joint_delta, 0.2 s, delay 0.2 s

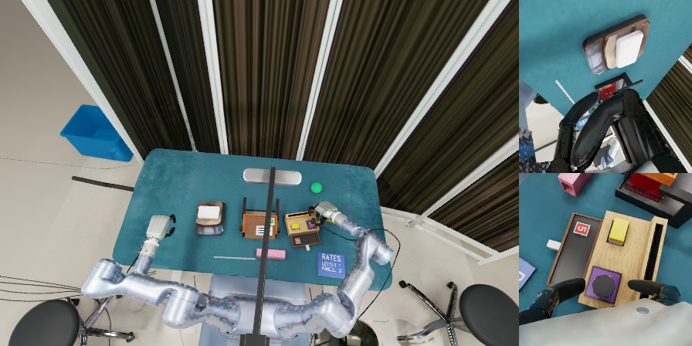R joints 58 -70 -13 -61 -100 46 53, 462 -246 101, -28 48 -83, 86 50 0, 48, tips -12 90 125, -24 130 146, -25 78 85, -39 80 71, -56 81 63. L joints -15 -58 5 -96 80 83 3, 342 413 181, 34 -61 -71, 90 1 43, 18, tips 29 95 117, 54 115 139, 40 78 77, 54 79 64, 69 81 54. Camera -84 1 1346, 54 3 -84, 8 -100 2

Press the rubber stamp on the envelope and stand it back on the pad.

R498484496516502504499452t502505492i500487497 L500500500500500500500506t500500500i500500500
